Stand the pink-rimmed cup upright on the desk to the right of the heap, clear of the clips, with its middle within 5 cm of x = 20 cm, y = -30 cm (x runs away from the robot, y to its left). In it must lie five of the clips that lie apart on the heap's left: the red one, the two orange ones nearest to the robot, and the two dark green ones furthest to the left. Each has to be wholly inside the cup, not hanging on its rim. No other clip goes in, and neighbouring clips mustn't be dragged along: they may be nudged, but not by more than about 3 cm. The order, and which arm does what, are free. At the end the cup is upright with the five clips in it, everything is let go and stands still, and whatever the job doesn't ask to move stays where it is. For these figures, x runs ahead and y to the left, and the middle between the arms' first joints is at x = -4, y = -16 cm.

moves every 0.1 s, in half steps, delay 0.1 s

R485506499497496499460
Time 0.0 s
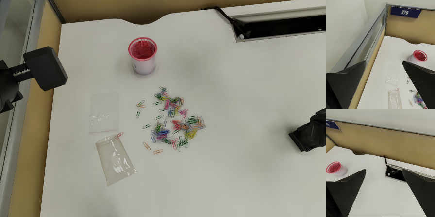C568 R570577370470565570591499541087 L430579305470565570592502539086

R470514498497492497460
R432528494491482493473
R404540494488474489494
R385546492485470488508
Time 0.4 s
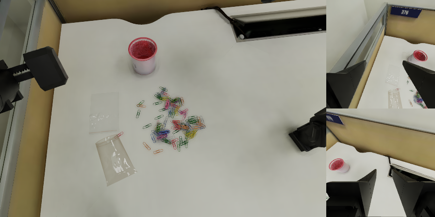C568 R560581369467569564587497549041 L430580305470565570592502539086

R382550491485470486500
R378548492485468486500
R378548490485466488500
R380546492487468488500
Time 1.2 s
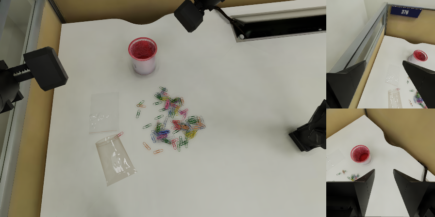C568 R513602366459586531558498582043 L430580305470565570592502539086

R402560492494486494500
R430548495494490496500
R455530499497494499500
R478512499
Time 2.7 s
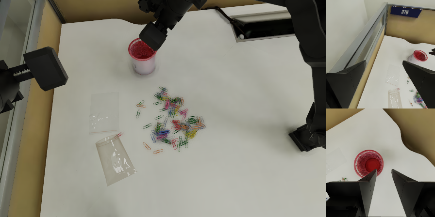C568 R492618365460589522549500587035 L430580305470565570592502539086

R472556512500500500505
R478540510
R486528507
R493512505500500500470
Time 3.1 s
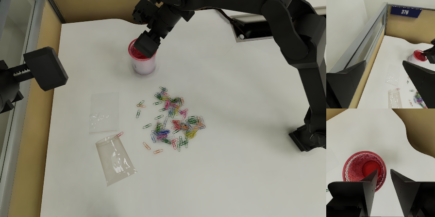C568 R487629367461589522548500588030 L430580305470565570592502539086

R498506501500500500470
R500502500500500500485
R500502500500500500494
R500502500500500500494
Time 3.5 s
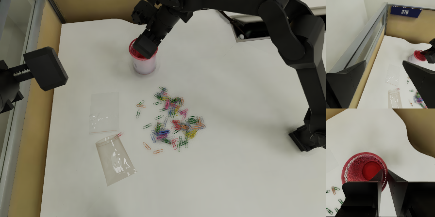C568 R486630367460589522548500588007 L430580305470565570592502539086

R500500500500500500494
R504484499
R505466496
R507454495
R505452496
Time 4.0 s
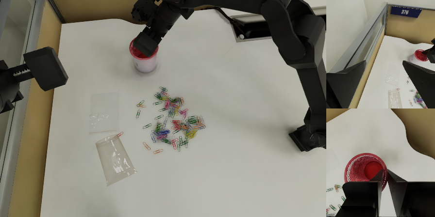C568 R487626367461590521548500588006 L430580305470565570592502539086

R504470499
R502486499
hold
hold
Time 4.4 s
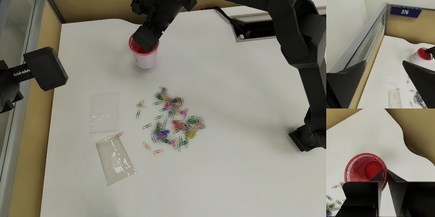C568 R488621367461589522548500588006 L430580305470565570592502539086

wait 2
R514500491 L513510495495500498494
R530500483 L527520493490500495494
R561502463 L556542484477498489500
R586504448 L580558480467498484500
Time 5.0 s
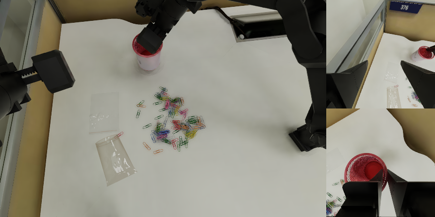C568 R492621364461589522548500588006 L434583304472569566592502538078

R602506440500498500494 L595568475460498482500
R603506438 L598570472459498481500
R604506435 L599570473459498481500
R605506437 L599572473459498481500
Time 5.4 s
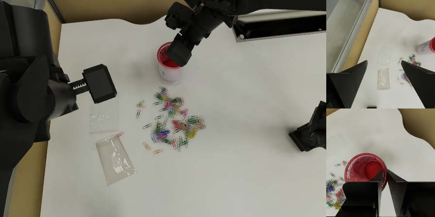C568 R512621352460589522548500588006 L453596298480587544592501539080

R603506438500498500494 L599572473459498481500
R603504438 L601570473459498481500
R596522441 L597566474460498482500
R589536445 L593566475460498482500
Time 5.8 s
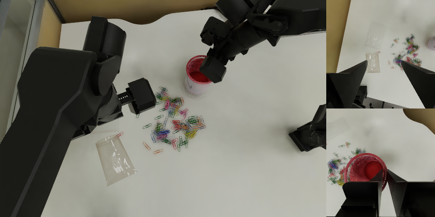C568 R533621340460589522547500588006 L473610292491598517592501540080

R564538460 L568548482472498487500
R542528475 L547530488482500491500
R518514490 L520514495492500496500
R505504496 L508504497
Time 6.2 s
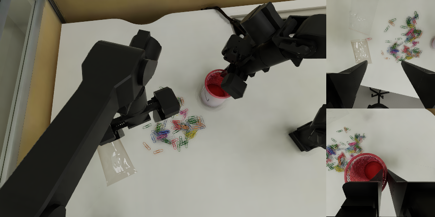C568 R544627333460589522547500588006 L485618288499600500591501540080

hold
hold
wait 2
R500504500
R499508498
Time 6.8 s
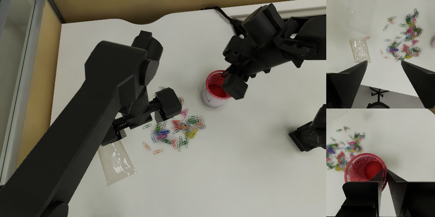C568 R545627333459589522547500588006 L486618288500600499591501541080

R500510500
R499506503
R500506500
R500500500
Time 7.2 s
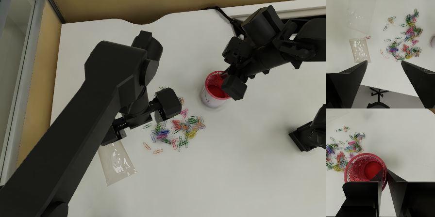C568 R544628333459588522547500588006 L486618288500600499591501541080

hold
hold
hold
R501500502501500502520
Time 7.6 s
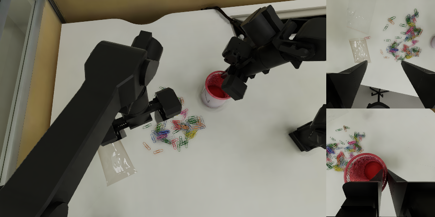C568 R545628333459589522547500588006 L486618288500600499591501541080

R499500503501500502520
R500502500500500500518
hold
hold
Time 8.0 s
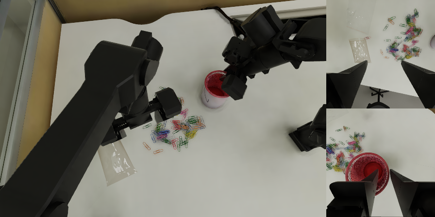C568 R544628333459588522547500588027 L486618288500600499591501541080

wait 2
R508488497
R513476493
R521454488
R528442484
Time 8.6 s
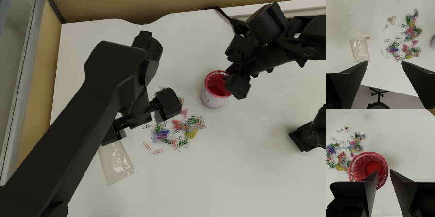C568 R546625332459588522547500588027 L486618288500600499591501541080

R519462489
R507488495
R500500500
hold
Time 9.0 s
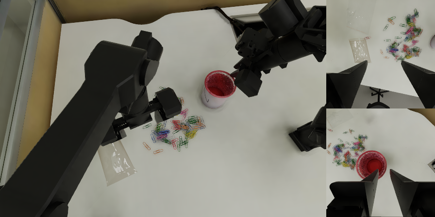C568 R549619330459588522547500588027 L486618288500600499591501541080

hold
hold
R511490507 L500508500500496500460
R519480512 L501518497500494500460
R543460525500502500523 L501536496500486500460
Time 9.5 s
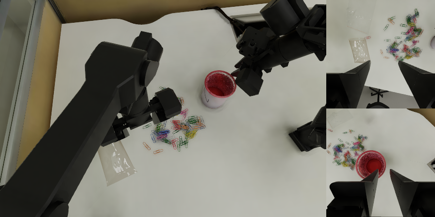C568 R550617331459588522547500588027 L486619288500600499591501542055

R564446537499502498523 L502550493500478500474
R584448545499508496512 L501558491500474500500
R593460546495512493500 L501560491500474500500
R599468546493516492500 L500562489500476500500
